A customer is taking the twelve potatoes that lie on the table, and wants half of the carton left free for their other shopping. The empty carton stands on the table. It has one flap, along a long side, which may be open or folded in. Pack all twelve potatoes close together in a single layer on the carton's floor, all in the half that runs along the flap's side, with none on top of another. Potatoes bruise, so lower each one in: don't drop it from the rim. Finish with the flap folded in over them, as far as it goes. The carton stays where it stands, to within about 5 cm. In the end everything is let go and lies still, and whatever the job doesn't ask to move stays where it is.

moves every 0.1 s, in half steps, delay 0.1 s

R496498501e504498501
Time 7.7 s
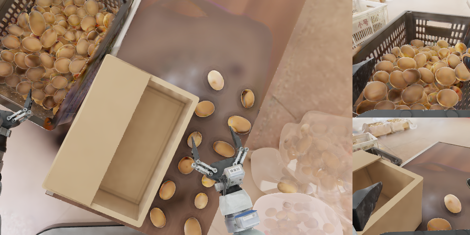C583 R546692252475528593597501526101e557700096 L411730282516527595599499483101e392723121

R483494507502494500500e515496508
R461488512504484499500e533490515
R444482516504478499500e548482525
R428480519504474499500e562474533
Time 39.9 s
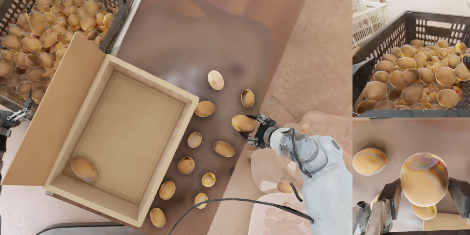C583 R584741253471593524460511409054e588602177 L411730282516527595599499483101e392723121

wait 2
R498478500500504500490
R494456501500506500490
R475430508500510500490
R459418510500512498490
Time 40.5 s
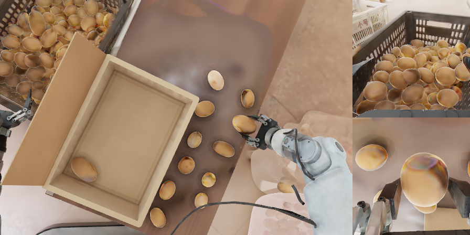C583 R583734253472593525456510411054e585597174 L411730282516527595599499483101e392723121

R433412512502512498490
R417412512502512500490e447422484
R407416512500512500490e442424488
R409420514500514498490
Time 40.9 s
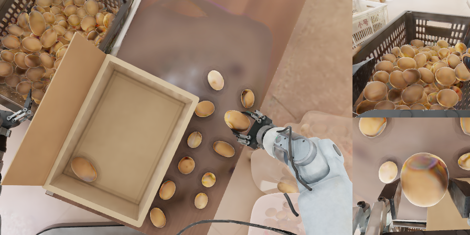C583 R568717256475593528447511416054e577584170 L411730282516527595599499483101e392723121

R401426515500514498490
R395426518502512498490
R405446516502510498490
R419466512502508500490e456468504
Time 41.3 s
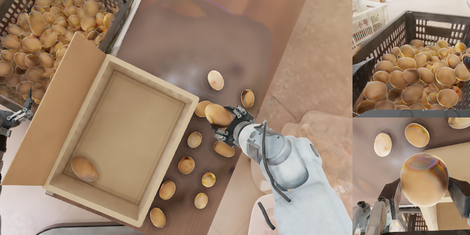C583 R549703260480593531438512422054e568574168 L411730282516527595599499483101e392723121

R427478509500508500490e457474510
R450484505500506498490
R447496508500506498490
R437506511500510498490
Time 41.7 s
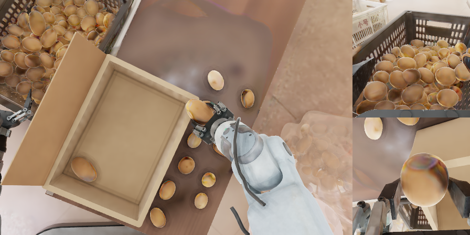C583 R538700262482593533433513427054e561570170 L411730282516527595599499483101e392723121

R423508511500508500490
R444508506
R449518508500504498490
R443528512500510498490
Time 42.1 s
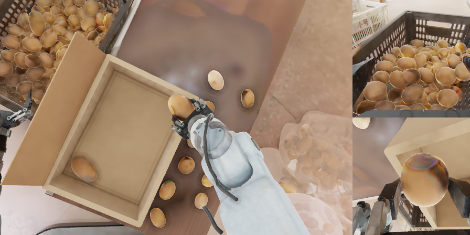C583 R526701265484592535429513431054e557569176 L411730282516527595599499483101e392723121

R431534512500508500490
R451526507
R453530509500504500490
R448536518500508500490e457510553
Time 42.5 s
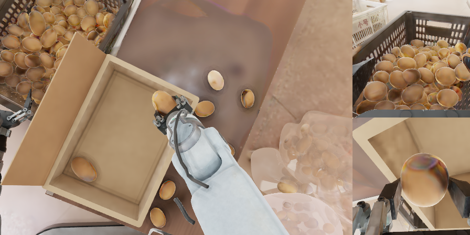C583 R516707267486592536425514435054e551571184 L411730282516527595599499483101e392723121

R438544519500508500490e453516562
R456530517
R456534517500504500490
R451538525502508500490
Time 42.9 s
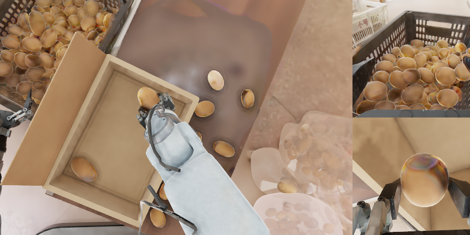C583 R506714271488592537422514439054e544574194 L411730282516527595599499483101e392723121

R443546525502508500490
R458534516e496536543
R460536518500504500490e504542544
R455544525500508502490
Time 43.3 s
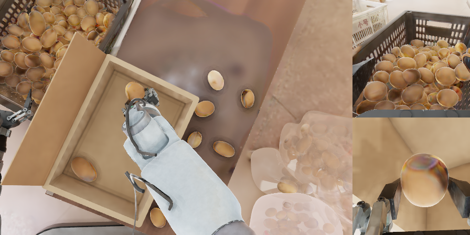C583 R498722275490592538419515444054e539580204 L411730282516527595599499483101e392723121

R447552526500508500490
R462538520
R472544518502506500490e508554539
R477558522504508501490e515568544
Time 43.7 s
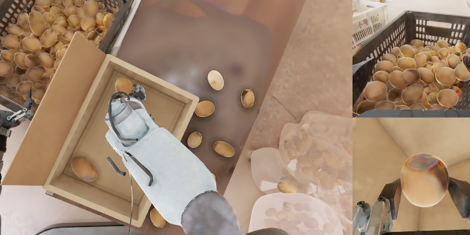C583 R490730280493591540416516448054e536589212 L411730282516527595599499483101e392723121

R472568514501508504490
R477550511
R488540512
R494536511e517548522
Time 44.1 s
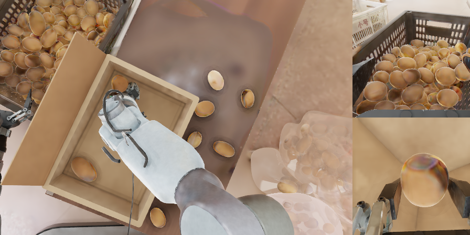C583 R486741282492591540414514451054e536599219 L411730282516527595599499483101e392723121

R497532509e527550518
R495528505
R493520505
R497512505
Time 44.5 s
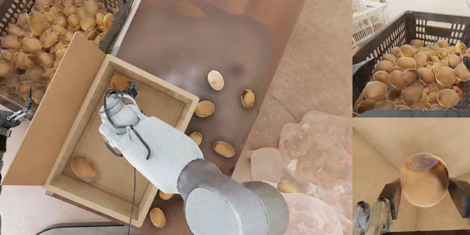C583 R486747283492591540414514451054e539606222 L411730282516527595599499483101e392723121

R497510507e517526506
R497512507e521530505
R496516503
R496514503
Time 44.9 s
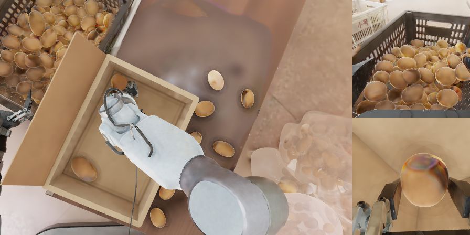C583 R485749283492591540414514451054e541610223 L411730282516527595599499483101e392723121

R499508504
R499504504502500500514
R499502504502500500509e516518502
R498502502500500498507e516516502
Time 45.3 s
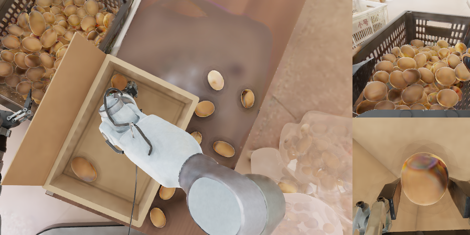C583 R485750284493591541414515451062e541612223 L411730282516527595599499483101e392723121

hold
hold
hold
hold
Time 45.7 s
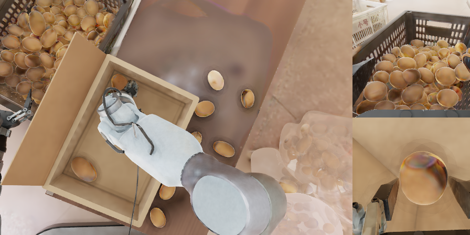C583 R485751284493591540414515451063e543612223 L411730282516527595599499483101e392723121

hold
R502486498
R501470496
R501440492500498500500
R502422486498496500500
R522406472494490499500
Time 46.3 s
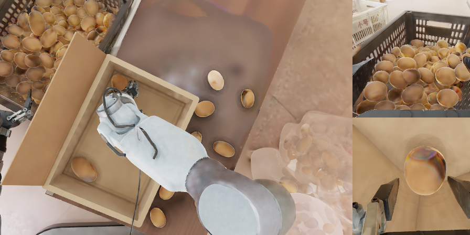C583 R486741282493592539414515450063e546606218 L411730282516527595599499483101e392723121

R543400461492486499500
R568406455491486497500
R579420448491486497500
R585428445491488497500e549432410
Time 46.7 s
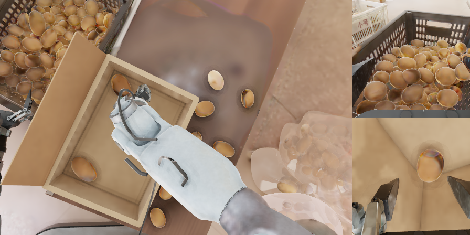C583 R498724273491594532420512441063e557593205 L411730282516527595599499483101e392723121

R587432447490488499500e537430406
R581442460491488497500
R572454469494492499500
R558460469494492499500e505458441
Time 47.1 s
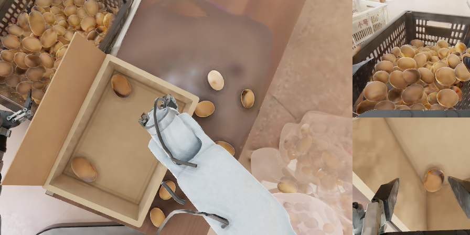C583 R513712264489596524426508433063e564583190 L411730282516527595599499483101e392723121

R541472480e476452459
R550474480498494498500
R558478471494492499500
R566474468494492499500e487464453
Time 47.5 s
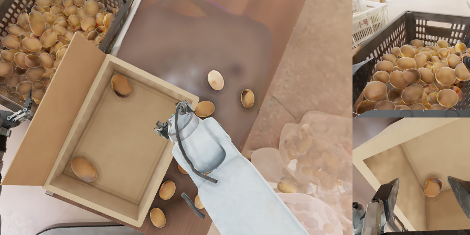C583 R523707258488597520430506429063e564577181 L411730282516527595599499483101e392723121

R545478479496494501500e461454469
R556488480498496498500
R565500472496492499500
R570502465494492499500e494486477
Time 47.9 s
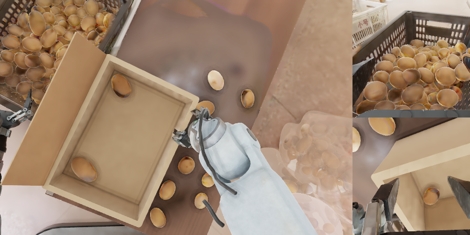C583 R534705253487598516434503425063e562572175 L411730282516527595599499483101e392723121

R547500479496494499500e480480489
R550512480495494497505
R555526474496492499505
R562534469496492501500
